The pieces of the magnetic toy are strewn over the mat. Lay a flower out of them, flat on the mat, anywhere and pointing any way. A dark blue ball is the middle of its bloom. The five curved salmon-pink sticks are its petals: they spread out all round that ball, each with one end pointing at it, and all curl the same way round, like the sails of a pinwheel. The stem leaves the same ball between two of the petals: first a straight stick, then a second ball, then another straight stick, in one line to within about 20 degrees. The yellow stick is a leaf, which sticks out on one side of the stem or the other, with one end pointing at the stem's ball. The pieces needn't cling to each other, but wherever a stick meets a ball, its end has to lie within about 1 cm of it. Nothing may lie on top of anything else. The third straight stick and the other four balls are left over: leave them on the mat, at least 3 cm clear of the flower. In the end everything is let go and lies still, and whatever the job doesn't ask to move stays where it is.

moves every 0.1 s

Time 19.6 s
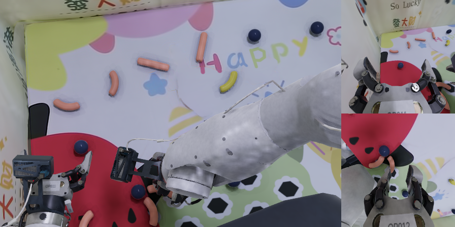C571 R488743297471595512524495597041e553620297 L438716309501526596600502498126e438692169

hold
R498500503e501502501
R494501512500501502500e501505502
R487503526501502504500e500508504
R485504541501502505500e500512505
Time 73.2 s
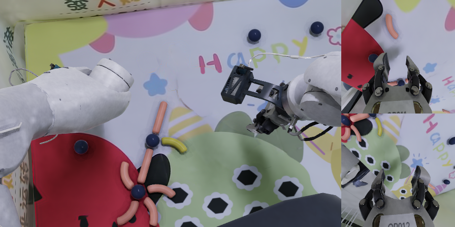C571 R540715324468593515545501589074e585592274 L445746341470593520547496588045e434626286

L466504518502474507500e498528505
L471504510500478505500e498524503
L479504504499484503500e499519502
L488503502499490502500e500512501
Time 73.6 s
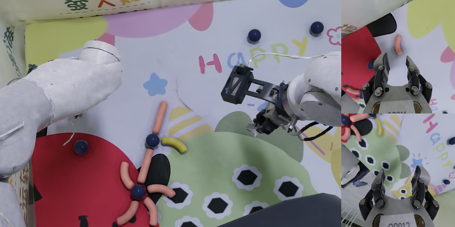C571 R540715324468593515545501589074e585592274 L434747344459591509520499598045e433635287

L496502501500496501500e500506501
hold
hold
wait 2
L495512501
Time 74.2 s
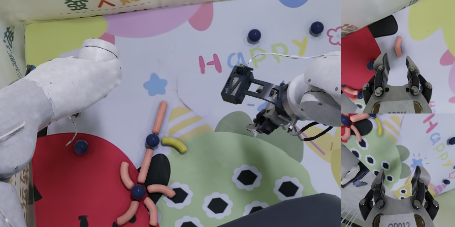C571 R540715324468593515545501589074e585592274 L433748344459591509519499598045e433637287

L490523502
L488528501
L488526501
L491519501
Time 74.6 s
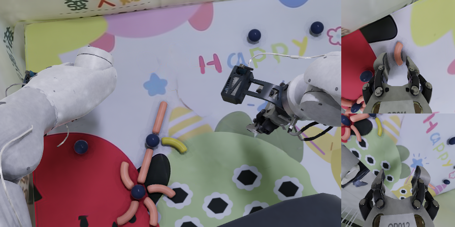C571 R540715324468593515545501589074e585592274 L429757345459591509519499598045e433644288

L493512500
L497505501500500500463e507502501
L499502501500500500463e506499502
L498499502500500501476
